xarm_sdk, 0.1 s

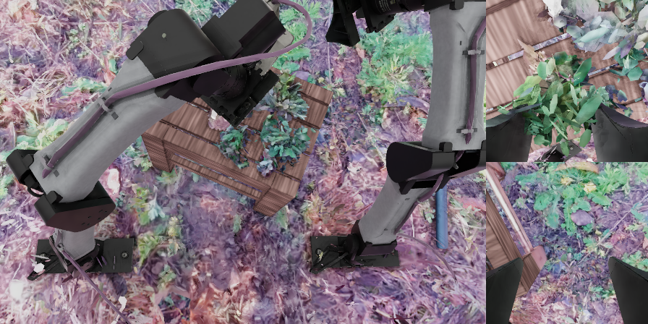R 410 -225 292, 44 48 -75, 66 -74 -9, 87. L 248 -6 284, 34 -29 -89, -70 -71 -3, 52. Camera -19 10 850, 27 -6 -96, -2 -100 6
right.set_servo_cartesian([409.9, -225.1, 291.6, -173.5, -40.6, 37.4])
right.set_gripper_position(848)
left.set_servo_cartesian([247.7, -6.5, 283.8, -178.2, -26.4, -45.2])
left.set_gripper_position(510)

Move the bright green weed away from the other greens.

right.set_servo_cartesian([410.0, -224.9, 291.8, -173.5, -40.7, 37.4])
right.set_gripper_position(849)
left.set_servo_cartesian([256.5, 62.0, 293.7, -178.9, -24.2, -45.8])
left.set_gripper_position(114)
